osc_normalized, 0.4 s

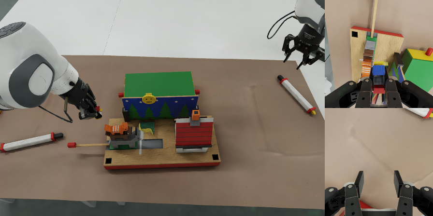R 626 -495 263, 0 0 -100, -71 -70 1, 51. L 378 223 242, 6 -27 -96, 97 24 -1, 18. Camera -2 -10 827, 57 2 -82, 4 -100 0

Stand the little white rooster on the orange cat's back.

[0.000, 0.000, 0.000, 0.000, 0.000, 0.000, -0.17, -0.088, -0.215, 0.000, 0.000, 0.007, -0.149, 1.00]
